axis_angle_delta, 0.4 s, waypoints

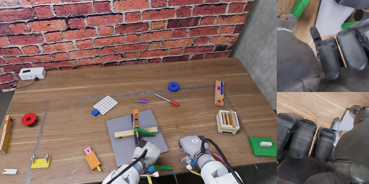R 322 -157 110, 6 -3 -100, -94 34 -7, 23, tips -56 -149 229, -53 -178 229, -26 -147 132, -5 -150 127, 11 -158 120. L 321 -36 66, 13 7 -99, 91 -40 9, 30, tips -73 148 216, -72 187 217, -34 149 119, -14 153 120, 4 157 115. Camera 41 66 873, 64 -10 -76, -15 -99 0

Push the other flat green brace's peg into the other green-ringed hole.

right position: 0.0 0.0 0.0; rotation: -0.31 0.95 -0.01 0.1; gripper: 2.6; thumb: 0.0 -0.1 0.0; index: 0.0 0.1 0.0; ring: 0.0 0.0 0.0
left position: -1.1 -1.7 -2.2; rotation: -0.38 0.62 0.69 10.8; gripper: 3.2; thumb: 0.0 0.0 0.0; index: 0.0 0.0 0.0; middle: 0.0 0.0 0.0; little: 0.0 0.0 0.0
